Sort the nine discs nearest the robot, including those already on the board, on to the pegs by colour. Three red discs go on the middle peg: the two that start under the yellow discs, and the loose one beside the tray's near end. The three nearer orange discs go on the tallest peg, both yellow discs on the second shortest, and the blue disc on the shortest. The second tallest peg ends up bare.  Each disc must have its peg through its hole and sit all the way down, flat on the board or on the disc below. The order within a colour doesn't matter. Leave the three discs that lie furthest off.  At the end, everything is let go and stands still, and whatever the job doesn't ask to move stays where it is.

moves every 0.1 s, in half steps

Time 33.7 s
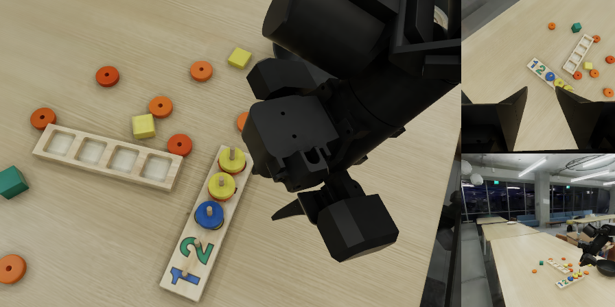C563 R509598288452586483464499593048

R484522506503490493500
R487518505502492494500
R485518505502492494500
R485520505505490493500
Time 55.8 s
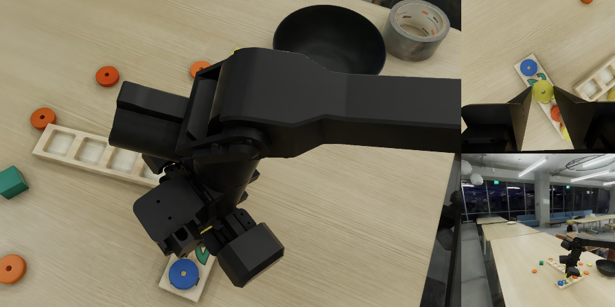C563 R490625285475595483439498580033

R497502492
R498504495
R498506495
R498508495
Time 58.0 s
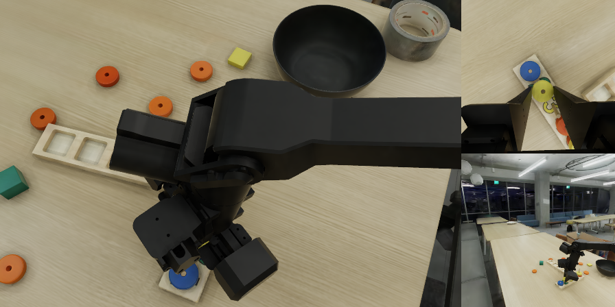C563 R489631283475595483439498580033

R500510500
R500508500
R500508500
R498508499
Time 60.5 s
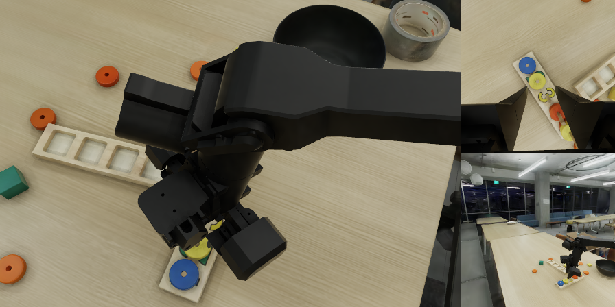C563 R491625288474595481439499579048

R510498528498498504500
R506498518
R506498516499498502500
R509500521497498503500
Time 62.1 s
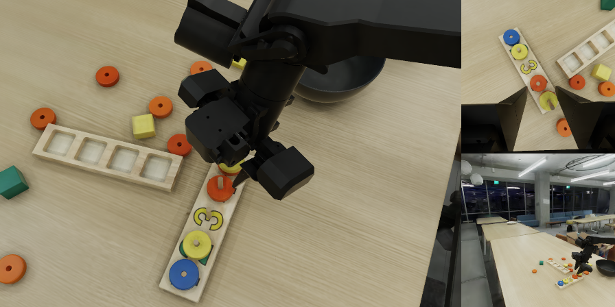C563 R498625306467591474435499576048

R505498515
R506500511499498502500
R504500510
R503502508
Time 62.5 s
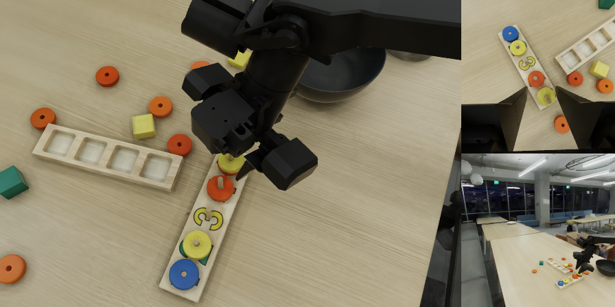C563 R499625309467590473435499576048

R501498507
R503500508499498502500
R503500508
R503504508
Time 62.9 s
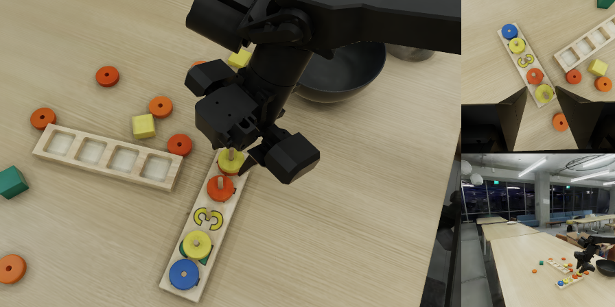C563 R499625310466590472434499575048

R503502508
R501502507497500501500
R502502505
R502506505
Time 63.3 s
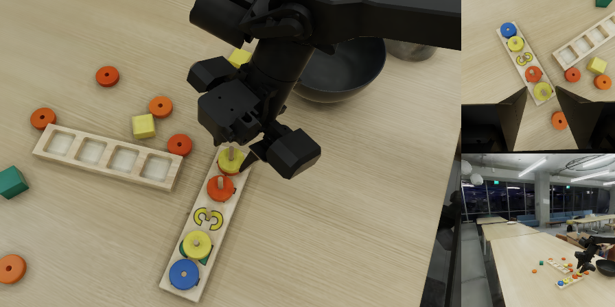C563 R500626312466589471434499575048

R502508505
R502508505
R502506505
R502506505
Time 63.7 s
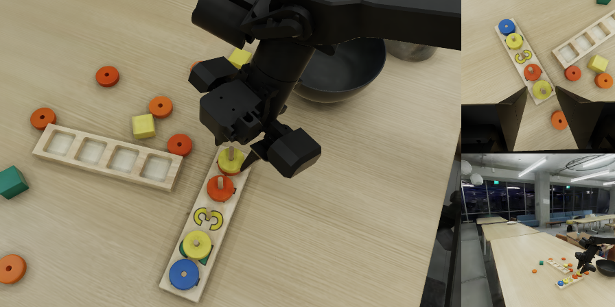C563 R500627313466589471434499575048

R502506501
R500502500
hold
hold
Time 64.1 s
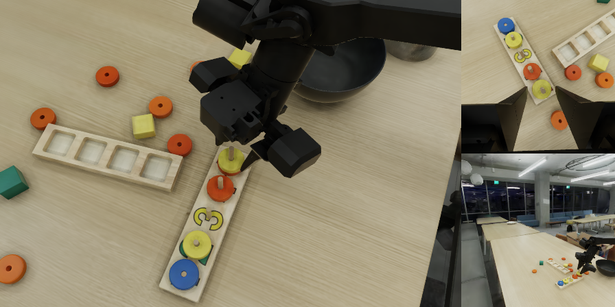C563 R500627313466589471434499575048

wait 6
R500502500
R499506497
R499510497
R498508499
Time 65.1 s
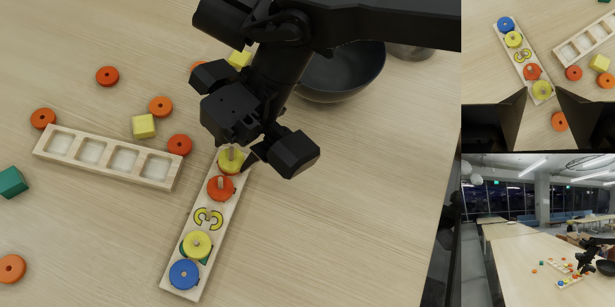C563 R500628313466589471434499575048

R498510499
R499510497
R500510500
R500510500
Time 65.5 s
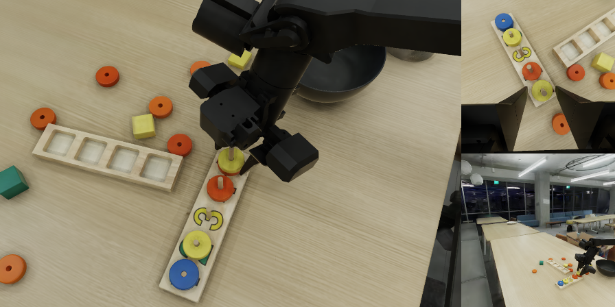C563 R500630313466589471434499575048

R500506500500498500494
R501504498500498500494
R499502497500500500489
R500500500500500500489
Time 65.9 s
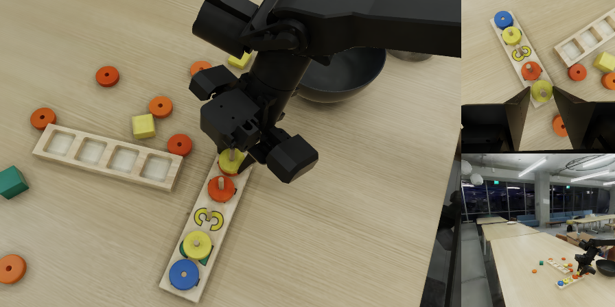C563 R500631312466589471434499575038

R500500500500500500489
R500500500499500502489
R500500500500500500489
R500498500500500500489
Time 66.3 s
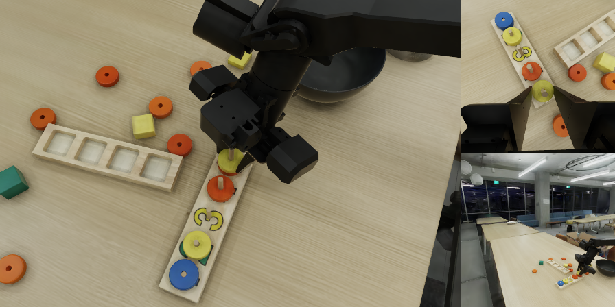C563 R500631312466589471434499575032

R500498500500500500494
R500502500500500500494
R500502500500500500494
R500500500500500500505
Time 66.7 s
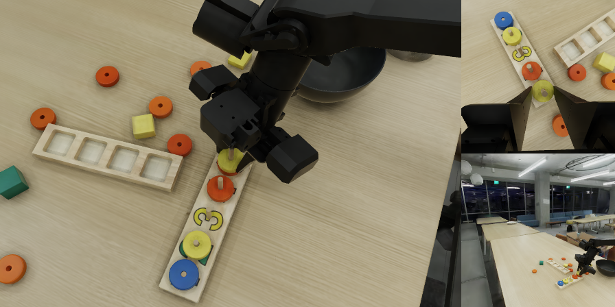C563 R500631312466589471434499575032

hold
hold
hold
R500486500
R500470500
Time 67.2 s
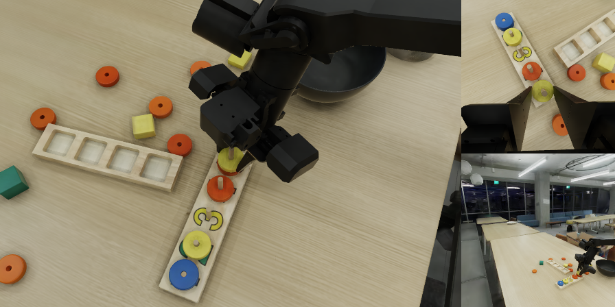C563 R500629312466589471434499575033

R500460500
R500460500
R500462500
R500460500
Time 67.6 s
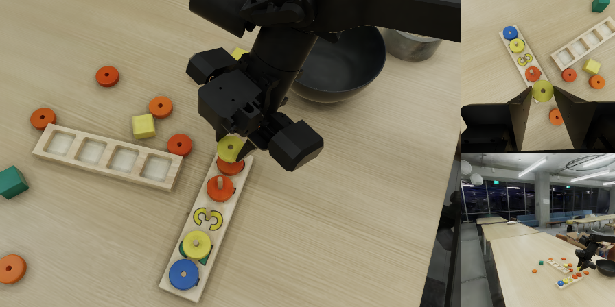C563 R500622312466589471434499575033

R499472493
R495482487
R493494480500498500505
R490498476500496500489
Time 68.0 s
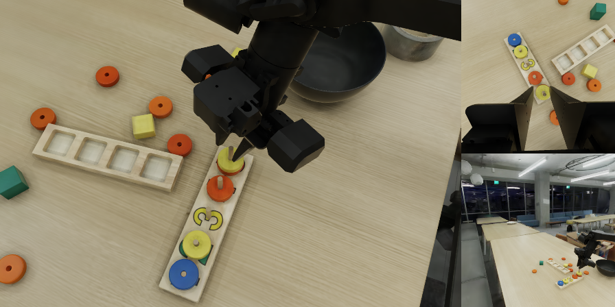C563 R499618310466589470433499574018

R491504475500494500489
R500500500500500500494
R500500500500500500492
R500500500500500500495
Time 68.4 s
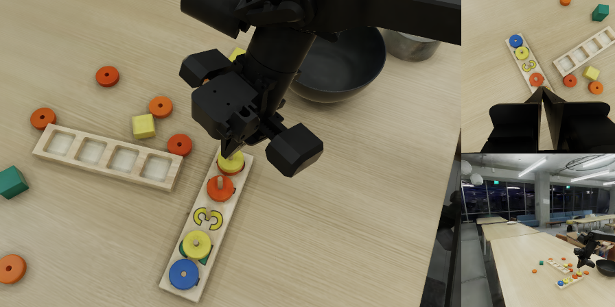C563 R498619308466589470432499573000

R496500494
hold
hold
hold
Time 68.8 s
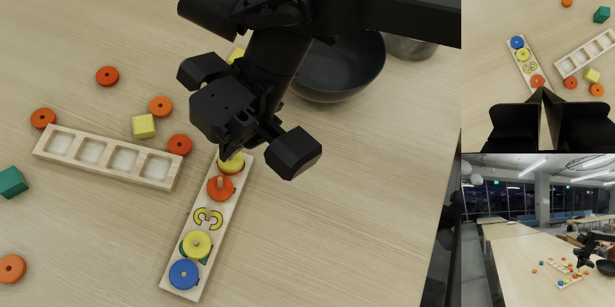C563 R498619308466589470432499573000

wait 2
R503506503500500500540
R503512508500502500540
R503516508500502500538
R503512508500502500516
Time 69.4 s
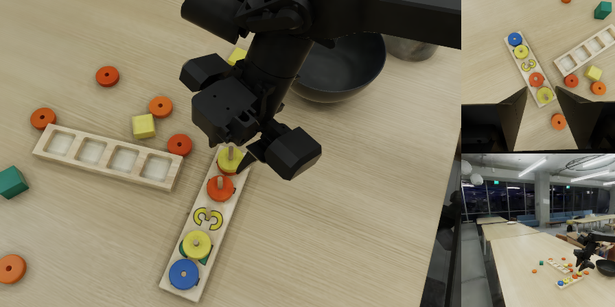C563 R498621309466589470432499574047

R504512506
R504512506
R502510505
R500510504
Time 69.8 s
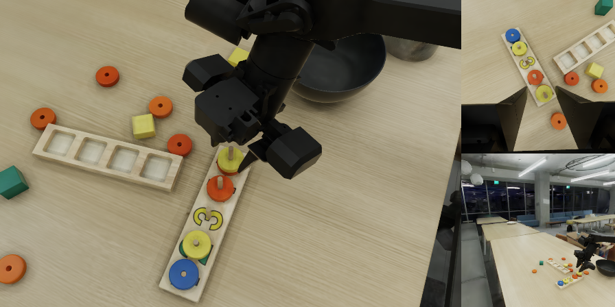C563 R499623310466589470433499574047

R502510505
R503510503
R503510503
R503510503
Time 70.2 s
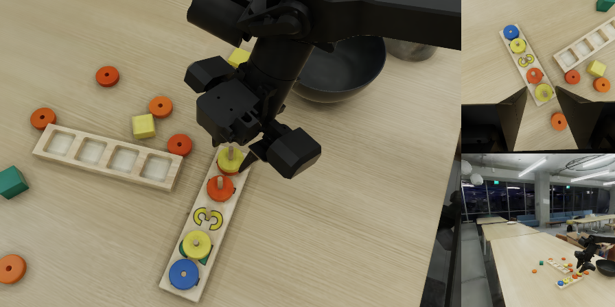C563 R499624311466589470433499574047

R502508505
R502508505
R503508503500502500500
R501510503
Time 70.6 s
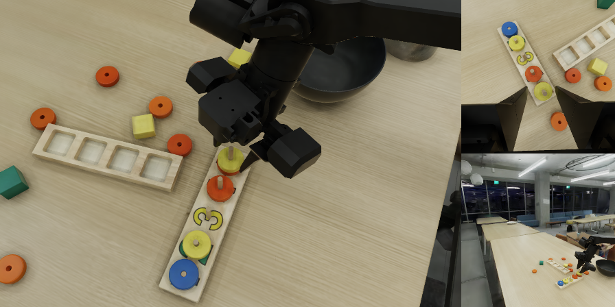C563 R500626312466589471433499574047

R501510503
R502508505
R504506502
hold
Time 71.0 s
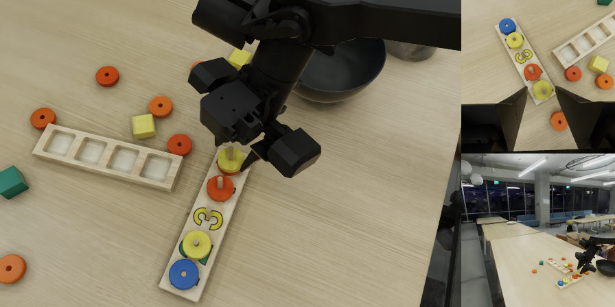C563 R500627313466589471433499575047

hold
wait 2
R500504500
R497506501
R497508501
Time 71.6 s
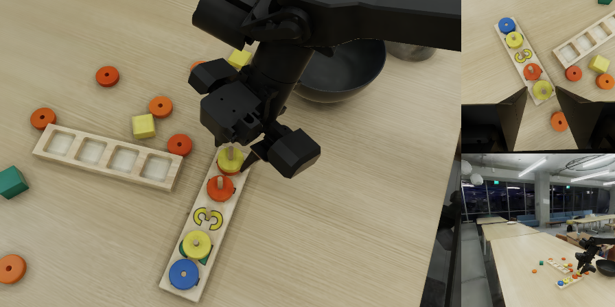C563 R500628313466589471433499575047

R497510501
R498506499
R498506499
R500508500
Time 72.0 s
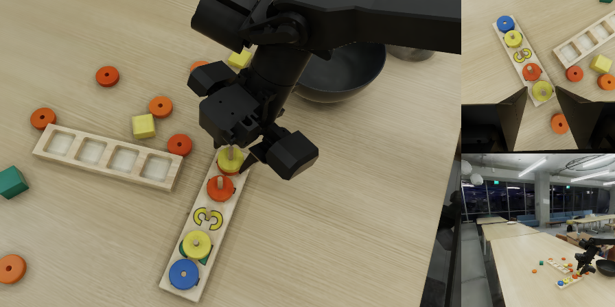C563 R499629313466589471433499574047

R500512500
R500510500
R500504500500500500494
R500504500500500500494
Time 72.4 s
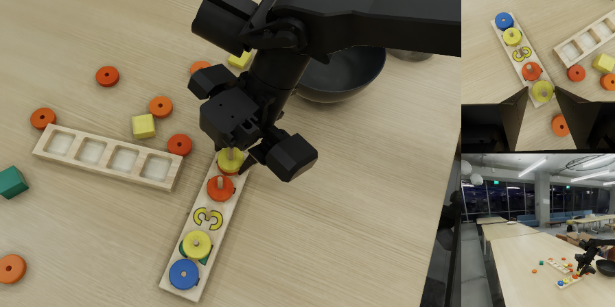C563 R500631313466589471433499574045

R500502500500500500489
R500500500500500500489
R500500500500500500489
R500500500500500500489
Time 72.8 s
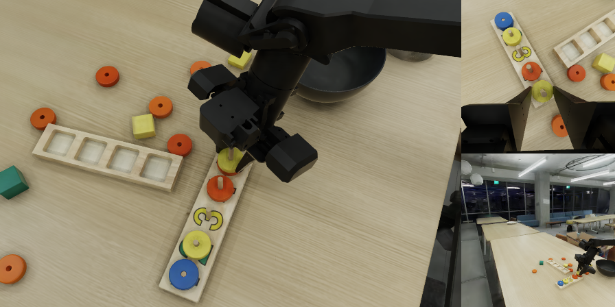C563 R499631313466589471433499574033

R500500500500500500489
R500500500500500500489
R500500500500500500489
R500500500500500500505
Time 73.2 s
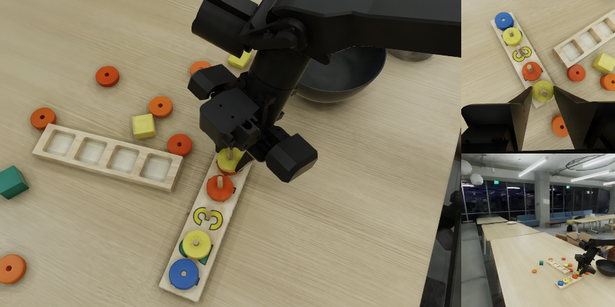C563 R499631313466589471433499574032

hold
hold
hold
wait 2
R500486500
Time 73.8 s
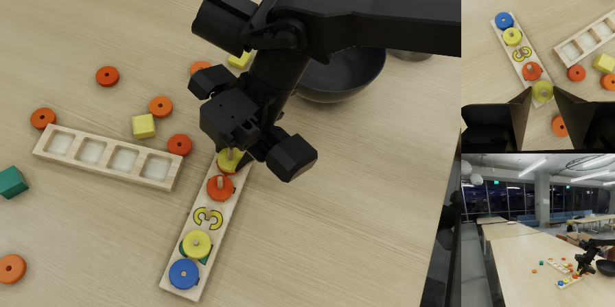C563 R499631313466589471433499574033

R500470500
R500462500
R501462498
R501462498
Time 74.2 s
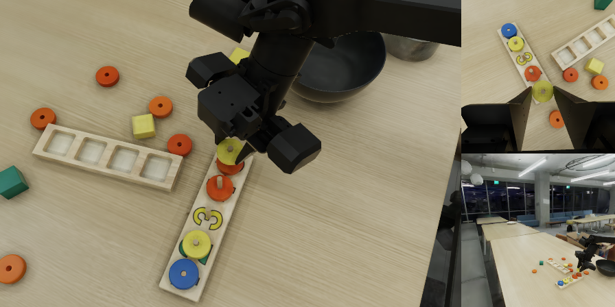C563 R499624313466589471433499574033

R501462498
R499470493
R496482488
R493494480498498499500
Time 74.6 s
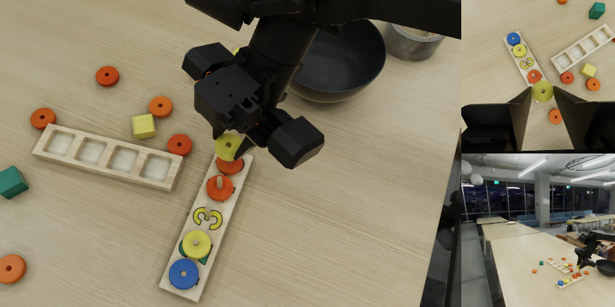C563 R499618311466589470433499574033

R492500477500496500500
R489504474500494500500
R490508472501494498500
R489506474500494500500
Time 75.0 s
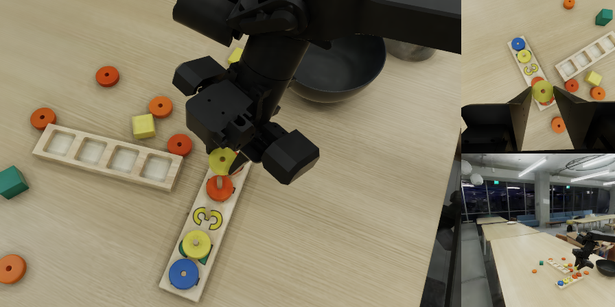C563 R497619306467589469430499571033

R489508474500494500500
R489508474500494500500
R490508472500494500500
R490508472500494500500
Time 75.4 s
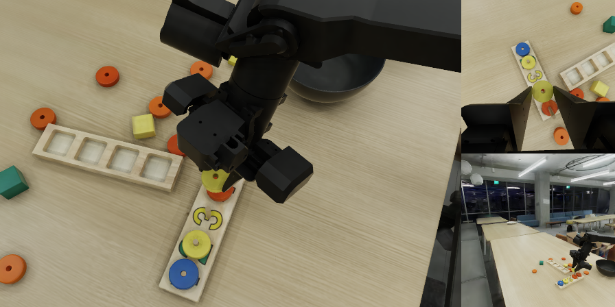C563 R495620300468589468427499568033

R492508477
R492508477500496500500
R491508475501494498500
R490506472501492498500
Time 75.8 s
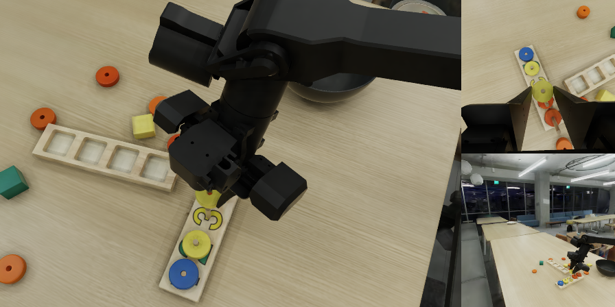C563 R493622295470589467425499566033

R489506474500494500500
R493506475500494500500
R492506477
R493506480500496500500
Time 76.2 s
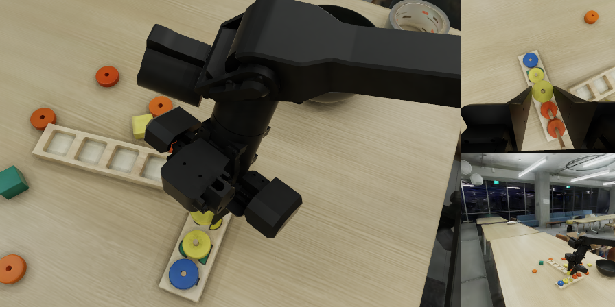C563 R492623291471589465422499563033

R493504482
R495506485500496500500
R495506485
R495504487
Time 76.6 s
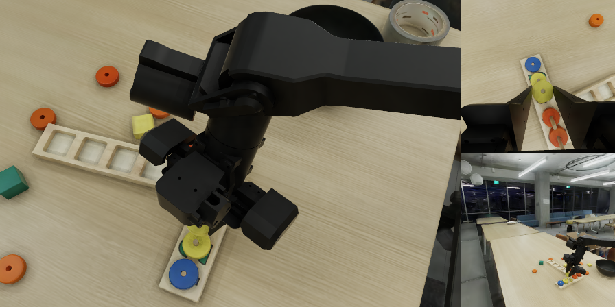C563 R491624288472589465421499561033

R496502490500498500500
R496502490
R497504492500496500500
R497504492
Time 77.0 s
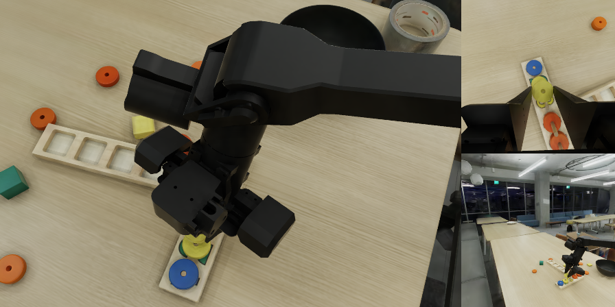C563 R490625286472589464420499560033

R497504492
R498504490
R497502492
R498504495
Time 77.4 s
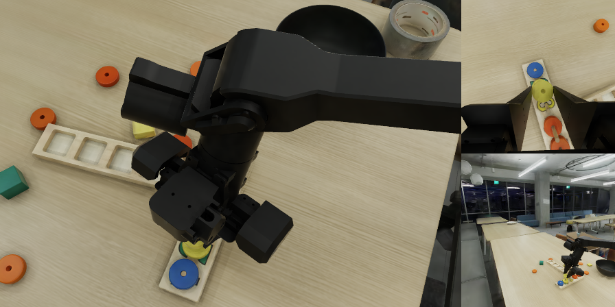C563 R489625284472589464420499559033

R500508496
R500510496
R498508495500498500500
R498506495
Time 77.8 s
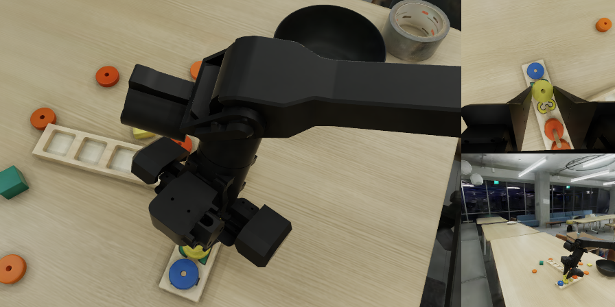C563 R489627284472589464420499559033

R498508495
R499506497
hold
hold
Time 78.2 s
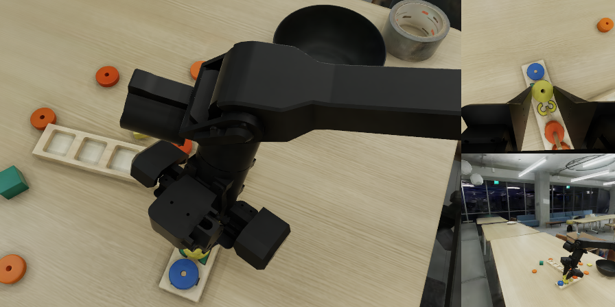C563 R489627283472589464419499559033

hold
R501504498
R501508498
R501510498
R500508500
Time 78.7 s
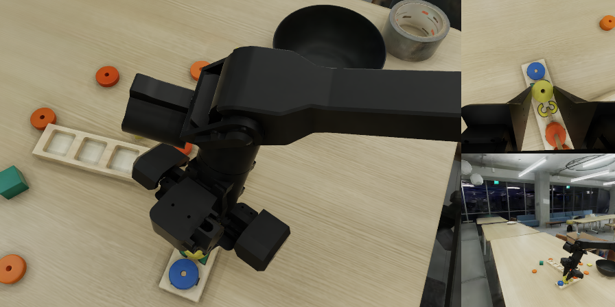C563 R489629283472589464419499559033

R500506500
R500508500
R500508500
R500508500
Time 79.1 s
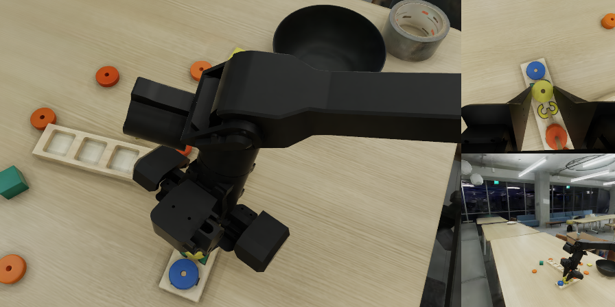C563 R489630283472589464419499559033

R500506500501500498515
R500502500500500500515
R500500500500500500510
hold
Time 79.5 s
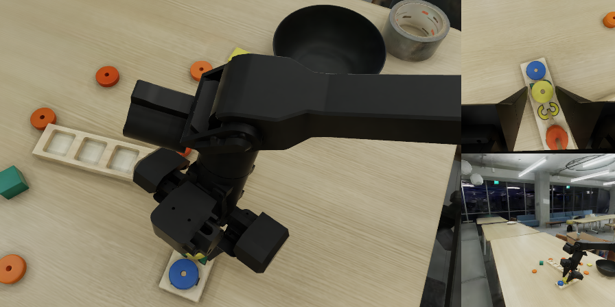C563 R489631283473589464419499559047

hold
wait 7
R500496500
R503488503
R503480508
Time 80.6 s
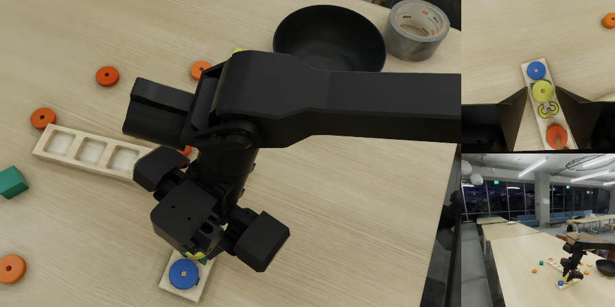C563 R489630283473589464419499559047

R506482518
R508486523
R511496526501502498500
R511498526
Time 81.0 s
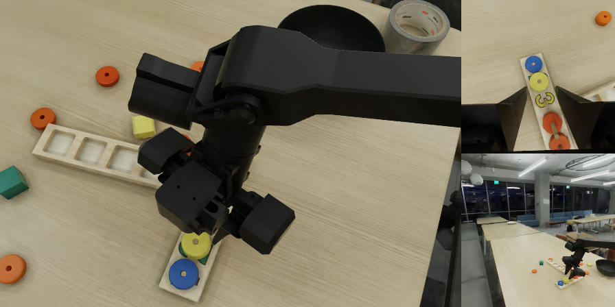C563 R490627288473589464420500560047

R511500526503504499500
R511502526
R510502524
R509500521500502500500
